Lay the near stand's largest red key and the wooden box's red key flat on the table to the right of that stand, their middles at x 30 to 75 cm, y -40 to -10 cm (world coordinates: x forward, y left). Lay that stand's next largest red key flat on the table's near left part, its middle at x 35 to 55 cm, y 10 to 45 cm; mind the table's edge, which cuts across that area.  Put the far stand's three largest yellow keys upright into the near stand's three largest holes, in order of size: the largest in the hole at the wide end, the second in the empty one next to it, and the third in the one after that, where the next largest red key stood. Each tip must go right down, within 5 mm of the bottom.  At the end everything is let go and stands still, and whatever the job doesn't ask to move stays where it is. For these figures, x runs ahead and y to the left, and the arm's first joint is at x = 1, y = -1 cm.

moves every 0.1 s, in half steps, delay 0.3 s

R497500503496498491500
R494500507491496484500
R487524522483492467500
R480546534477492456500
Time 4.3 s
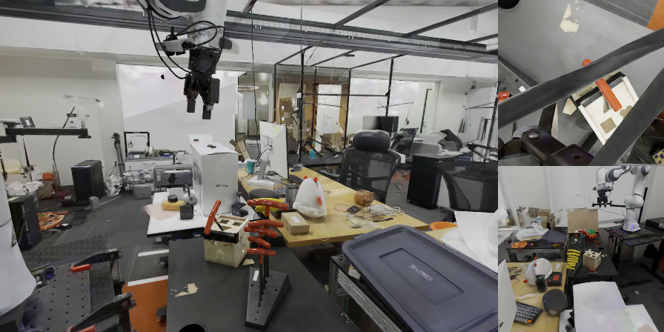C512 R465504416484598512439481577086e382417336

R471582553474490445500
R467608564473488440500
R471628571475488441500
R478640577478488446500
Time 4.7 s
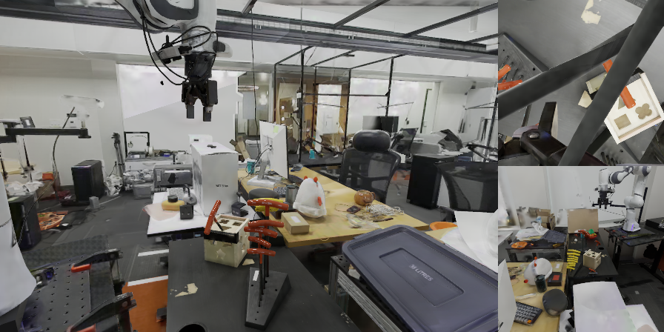C512 R464509420497600503434496575086e380417338

R489648582482490453500
R499652584485490458500
R511652587490492465500
R517652588492494472500
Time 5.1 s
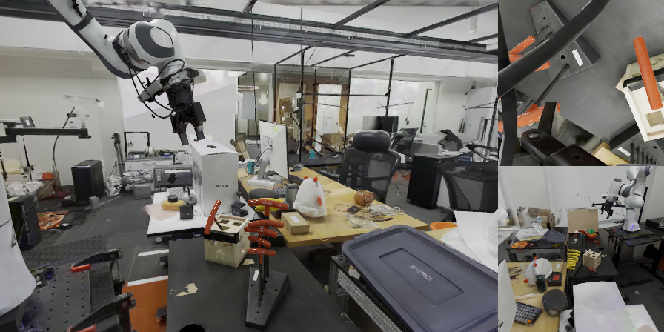C512 R458527430528595489433528569086e382417345

R522636589497496479500
R525624588498498483500
R523604577497500485500
R523586567497500487500
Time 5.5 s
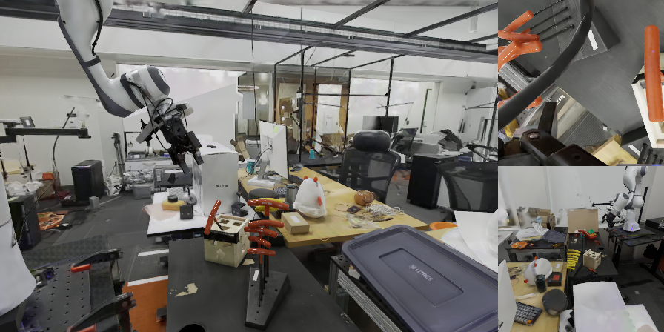C512 R457549439547586484437547562086e396420360

R523562552497500487500
R523544542498502489500
R522522530498502491500
R520506521500502492500
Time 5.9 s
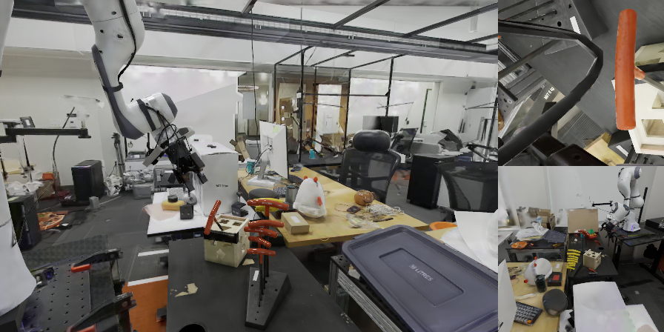C512 R459565448552584483438550560086e410429373

R517496514500500492500
R514492511500500492500
R512492509500500492500
R513492507499502494500
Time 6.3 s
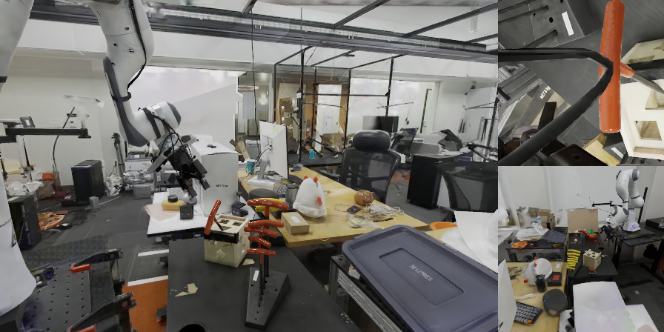C512 R460571451553583483439552560086e414433378

R509494506
R507498506
R503500503
hold
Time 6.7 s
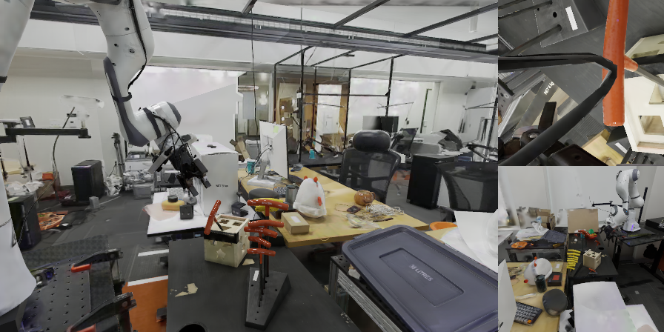C512 R461570452555582483440553560086e414433379

hold
hold
hold
hold
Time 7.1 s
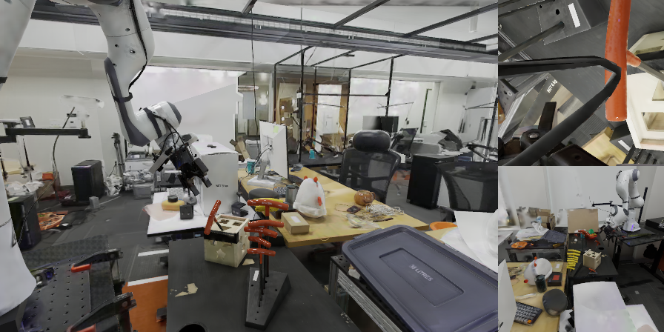C512 R461569453555581482441554560086e413433379

hold
R507516496500500500483
R514532493500502500483
R525556487500504500464
R532574485500506500474
R535580490501504502479
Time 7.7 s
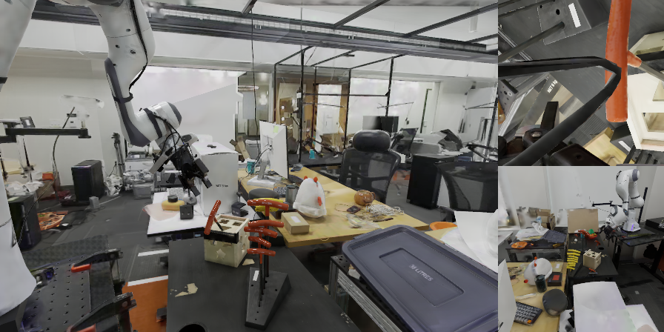C512 R462570452556581482441554560079e414434380

R534580494503502503488
R529564500505500505500
R521550505505500505500
R510530509505500505500
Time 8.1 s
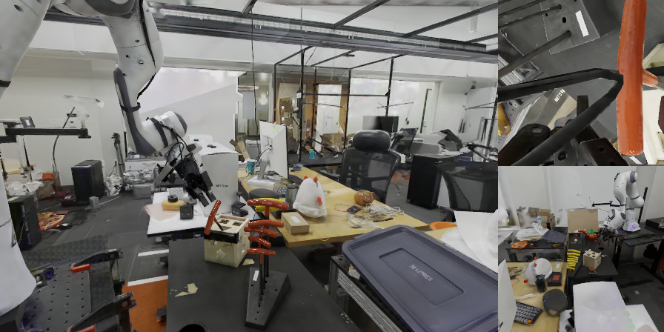C512 R467579448557580479444556561046e418438383

R502516511505498503500
R497508512505498503500
R496504509505498503500
R494504509505498503460
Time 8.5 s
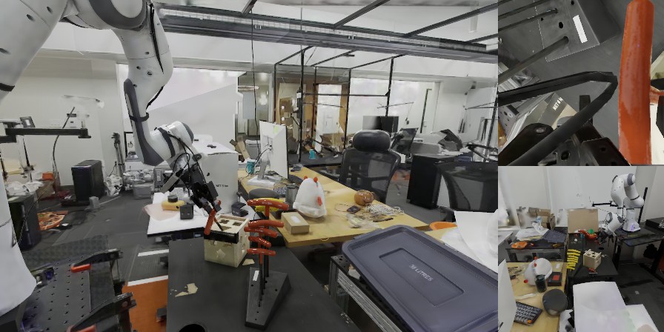C512 R471586447556580478444556561045e422443385

R494504509505498503460
R495504505503498503460
R498502501501500502468
R498502500501500502478
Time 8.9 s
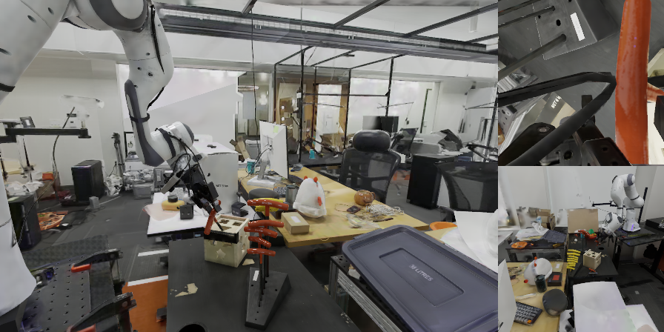C512 R471586448556580479444555562037e422443386

R499502498500500502480
R499502498500500502480
R499502498500500502480
hold
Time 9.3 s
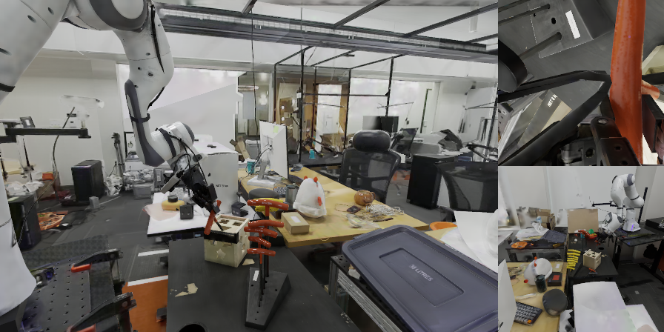C512 R471586449556581480443554562021e422443386

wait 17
R498482500495500503490
R498462500490500506490
R498424500479500510490
R498386500468498513490
R499350498462498514490
R497330497458498515490
R496322493460498513490
R492324490462498514490
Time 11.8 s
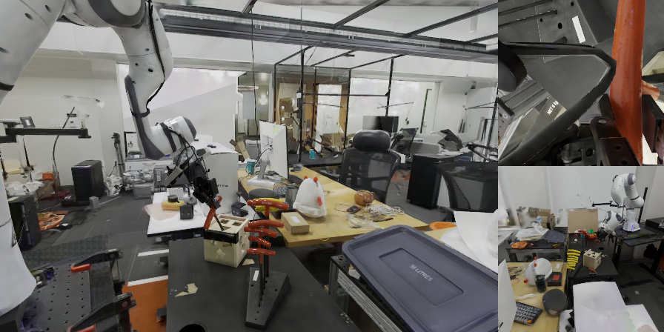C512 R472580450551582474441556558021e421441385

R491338488468500513490
R486350489473500512490
R487374478479504518490
R486396470487508522490
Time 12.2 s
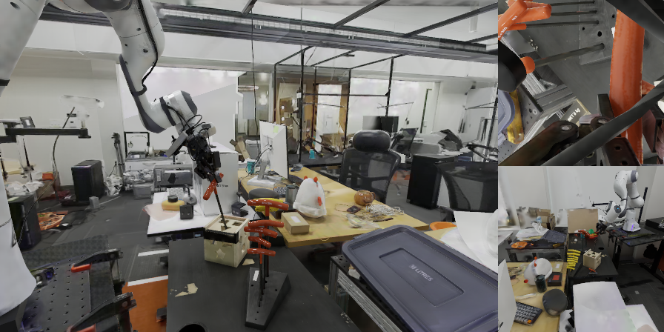C512 R473557451547579461437561548021e416436381

R493430443493514529490
R500456420496518534490
R511490383501524541490
R516514358504526544490
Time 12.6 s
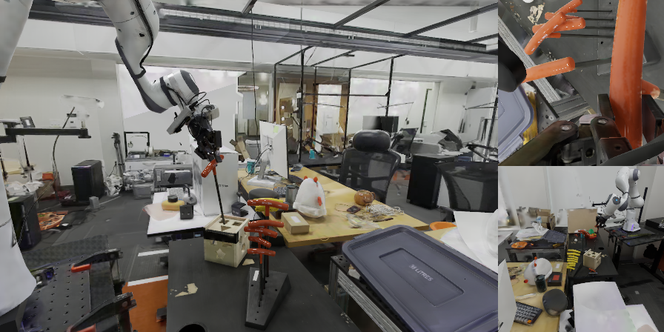C512 R473542450543579455435561545021e413433379

R517540340510526545490
R516556335514526544490
R513568337517524543490
R510574342517522541490
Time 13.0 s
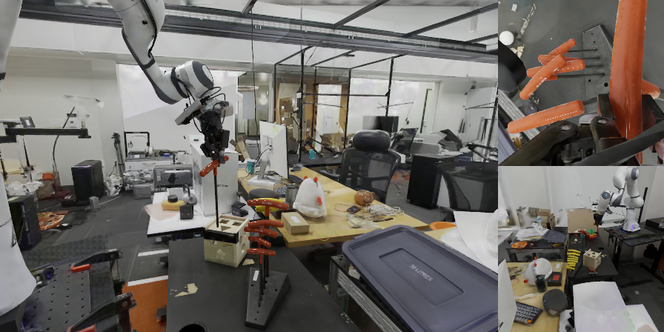C512 R477541436520586453431546556021e415430372

R508578350518522537490
R506582358519520535490
R508588368521520534490
R512596378521518534490
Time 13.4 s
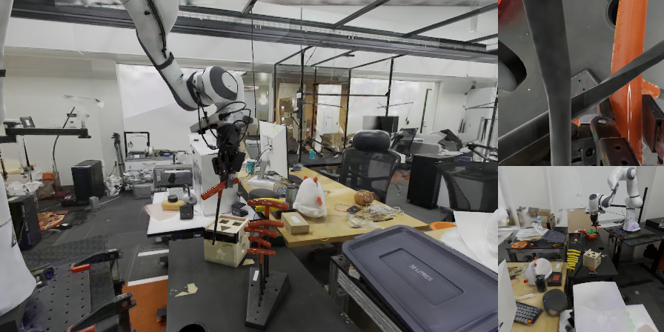C512 R484552415498591458433530568021e419429364

R518604385521518532490
R523612392521516532490
R526618403522514530490
R532622415522514528490
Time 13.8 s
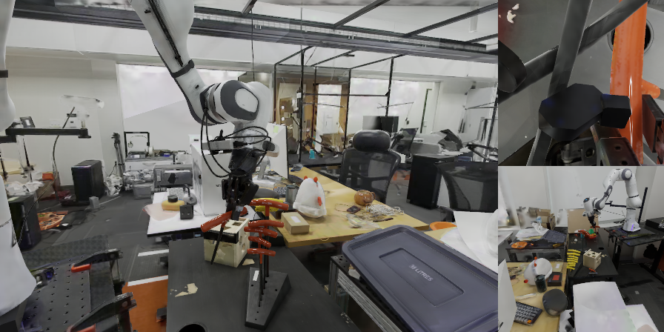C512 R490568389478593469440512579021e427431357

R535620436518510521490
R534616452513504515490
R531602464510500510490
R530588470506498510490
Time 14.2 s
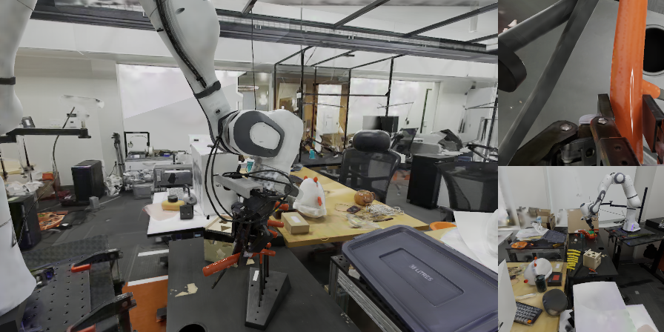C512 R494586370465592480447498585021e439440352

R531582472504498507490
R530584470505498505490
R528590469505498505490
R526596467505498505490
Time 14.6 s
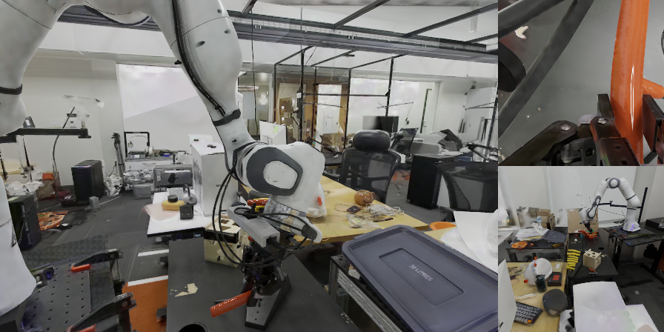C512 R500601360462591483449494586021e450451349

R524602469503498505490
R523604472503498505490
R522606476503496505490
R521606480503496505490
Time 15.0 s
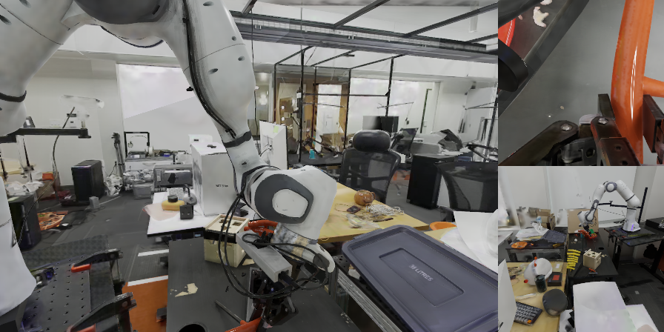C512 R504613354462591484449494586020e456460348

R518602486503496505490
R515598489503496505490
R512582494
R511568496
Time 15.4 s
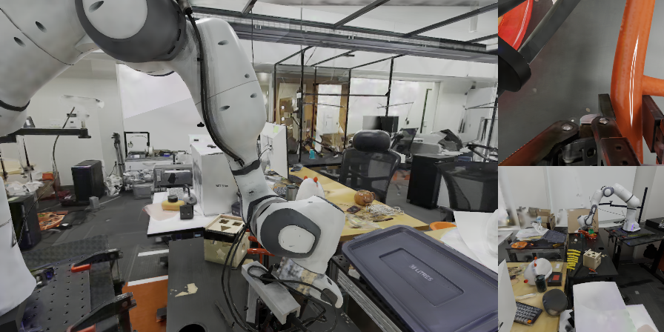C512 R506626349461591484449493586020e460471347

R508544500
R507526504
R505512503
R503504505
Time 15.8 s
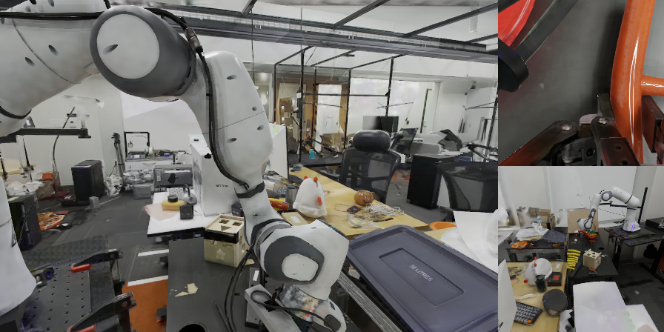C512 R508639347461591484449493585020e464483346

R501502504
R497502505
R495502505
R493502504
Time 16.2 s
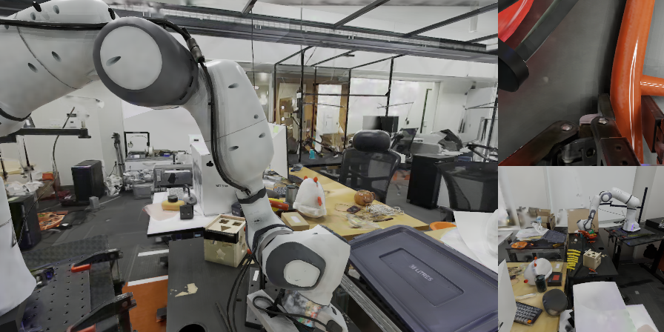C512 R509641347461591484448493585020e464485346

R493500504
R493500504
R493500504
R493500504
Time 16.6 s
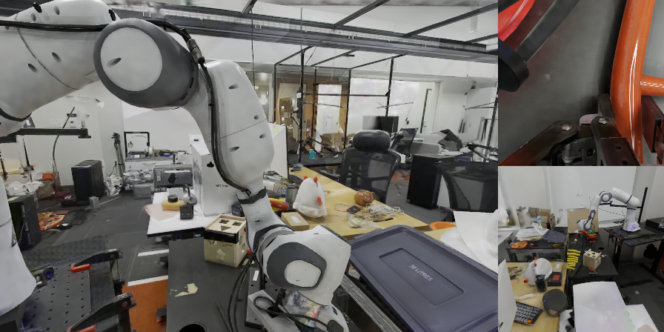C512 R509641347461591484448493585020e464486346

R493500504
R495500505
R495502503
R497502503
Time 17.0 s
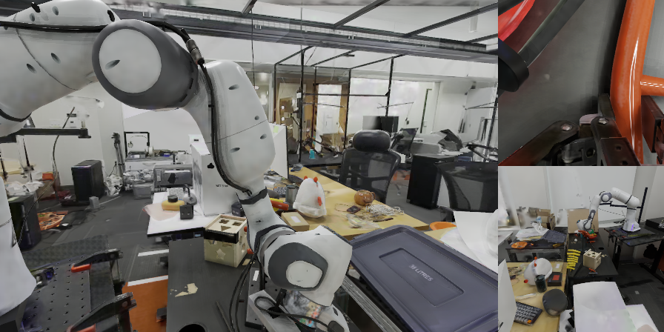C512 R509641347460590485448492585020e464486346

R497502503
hold
R498502501500502500518
R498502501500502500517
R498502501500502500518
R500502498498502500510
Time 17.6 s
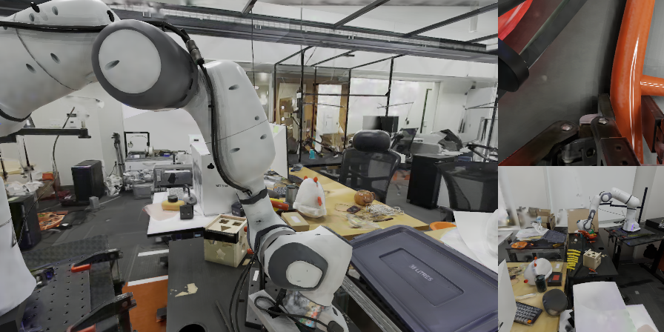C512 R509641347460590485448491585020e464486345

R503500495
R506500493
R506500493
R506500493
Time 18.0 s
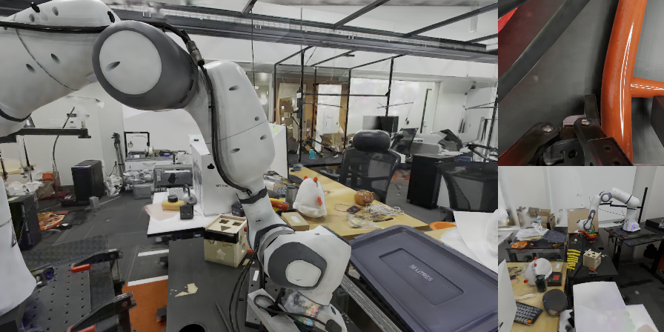C512 R508641348459590485448490585038e464486346

R503500495
hold
hold
hold
hold
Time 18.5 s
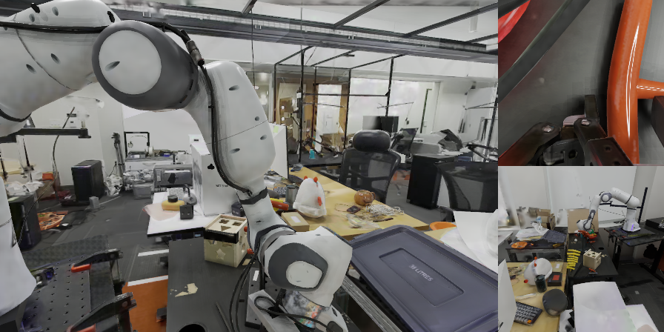C512 R508641347459590485448491585038e464486345

hold
hold
hold
hold
hold
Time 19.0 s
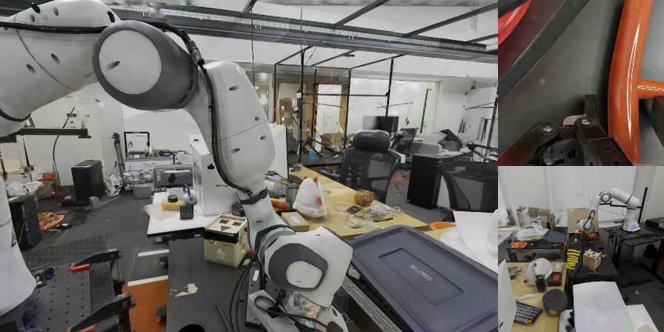C512 R508641347459590485449491585038e464486346

hold
hold
hold
R511482505
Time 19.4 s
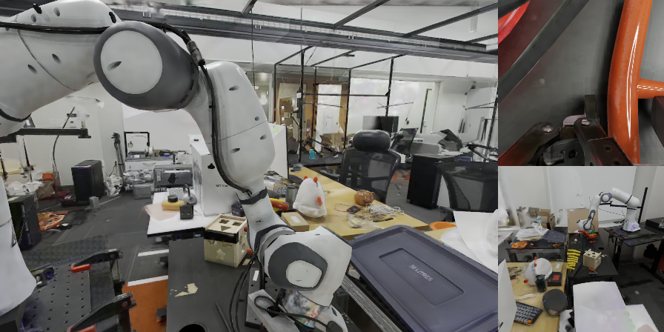C512 R508641347459590484449492585038e464486346

R519464508
R525428518
R527394527500502498500
R519354543499506498500
R505324557496510499500
R490308571494514499500
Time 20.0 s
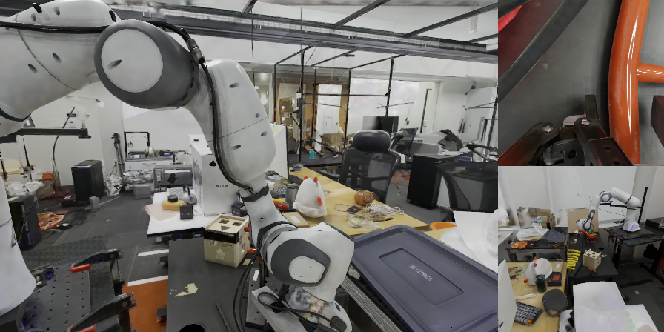C512 R512638349461591485449493586038e464484347

R480302579495518497500
R475308582493520496500
R473314582491522494500
R476324585487526493500
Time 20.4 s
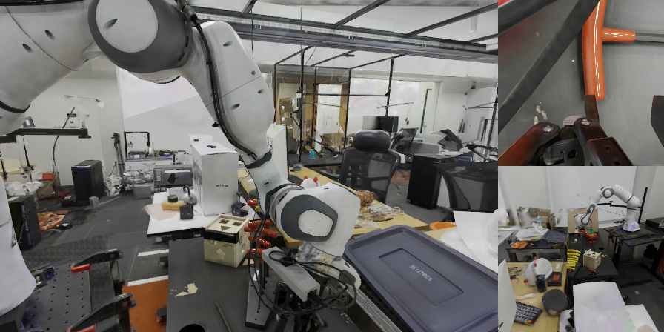C512 R519622356465592486452495588038e461474350

R479332590486530491500
R482342594484534490500
R488348598482536488500
R493358601480538487500
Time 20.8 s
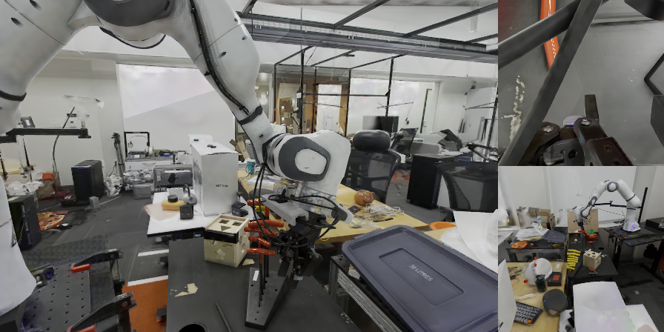C512 R522593373470594486464502593038e452456356

R504364606476542486500
R511378611473546485506
R518392617470548487506
R519416611468546488507
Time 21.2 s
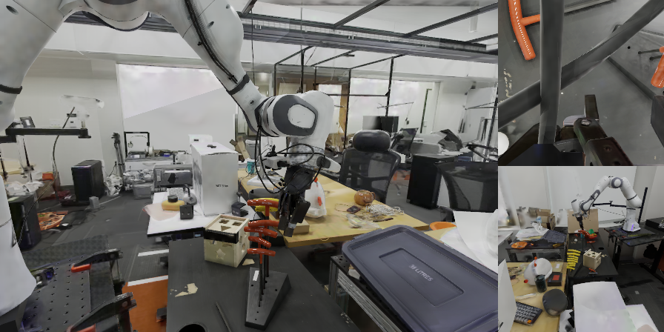C512 R523573392476596484483512598038e444448362

R525438604468544488500
R527472586471536491500
R529496570475528494500
R525516543480518497500
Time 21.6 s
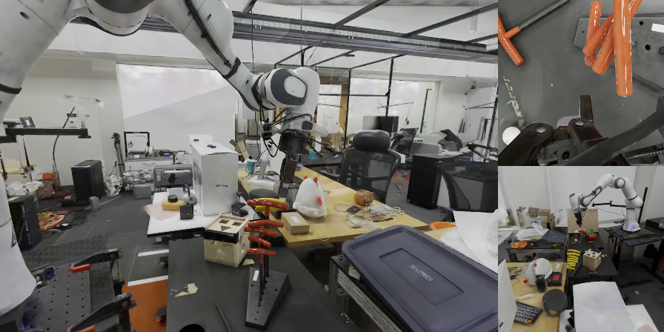C512 R524557411479596480505522597044e440447370

R522524521485512501500
R518516500489506502500
R516502485491504502500
R511490478491504502500
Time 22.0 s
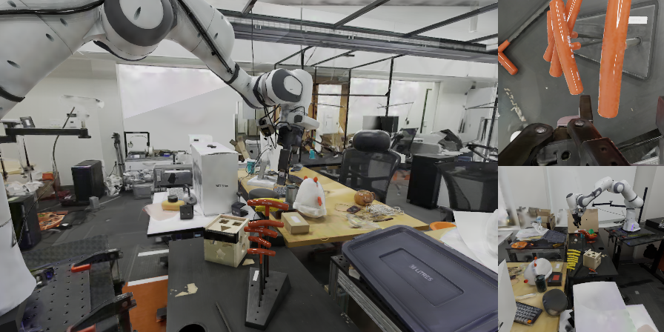C512 R525555428480594474522530593044e442458380

R507484477493502503500
R503484478493502503500
R501486478493502503500
R503490480493500503500
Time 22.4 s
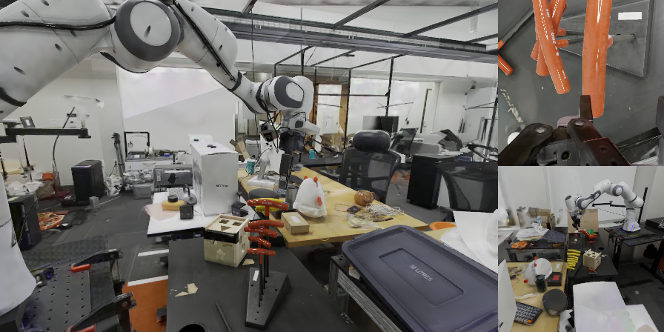C512 R527558429480594473524532592044e444464382

R504494484
R504500491
R503502497
hold
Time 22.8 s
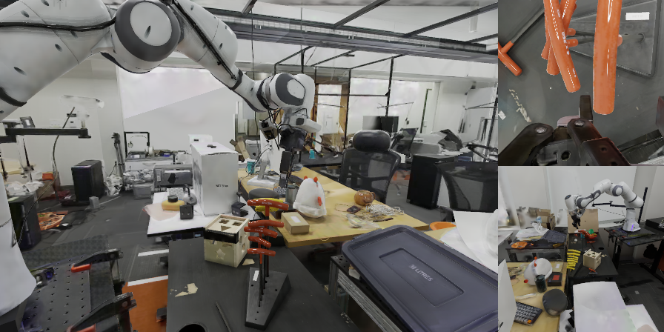C512 R527556427479593471524534591044e444464382

hold
hold
hold
hold
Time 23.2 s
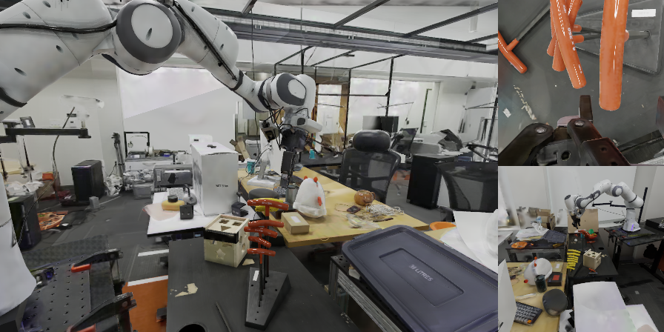C512 R527556426479593469524535590044e445465382

hold
hold
hold
hold
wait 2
